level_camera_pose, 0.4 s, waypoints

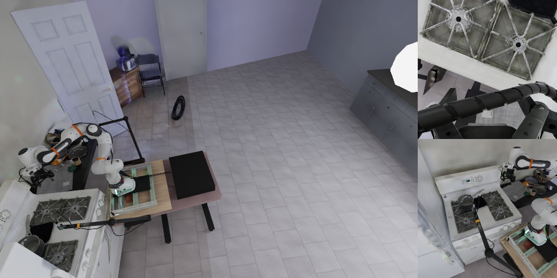R -1332 1526 1034, 7 99 -13, -87 0 -50, 89. Camera 1767, 0 70 71, 100 0 0
R167882508507599487413500450089

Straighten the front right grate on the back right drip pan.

hold
